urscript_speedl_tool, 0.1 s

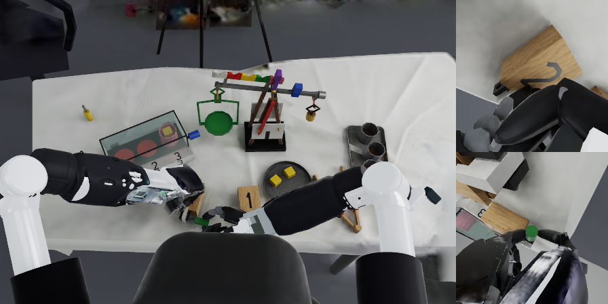R -55 872 289, -67 59 45, -16 48 -86, 14, tips 20 5 147, 12 46 144, 0 30 93, -13 21 91, -33 33 93. L -86 853 333, 23 97 -12, 76 -10 64, 0, tips 17 25 143, 28 51 134, 28 31 78, 40 30 74, 52 32 72. Camera 895, 0 88 48, 100 0 0

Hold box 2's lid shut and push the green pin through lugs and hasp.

speedl(in_tool([-0.015, -0.004, 0.019, 0.00, 0.00, 0.00]), a=5) # right
rq_move(255) # right
set_thumb([0.000, 0.000, 0.000]) # right
set_index([0.000, 0.000, 0.000]) # right
set_middle([0.000, 0.000, 0.000]) # right
set_ring([0.000, 0.000, 0.000]) # right
set_little([0.000, 0.000, 0.000]) # right
speedl(in_tool([0.000, 0.000, 0.000, 0.00, 0.00, 0.00]), a=5) # left
rq_move(255) # left
set_thumb([0.000, 0.000, 0.000]) # left
set_index([0.000, 0.000, 0.000]) # left
set_middle([0.000, 0.000, 0.000]) # left
set_ring([0.000, 0.000, 0.000]) # left
set_little([0.000, 0.000, 0.000]) # left
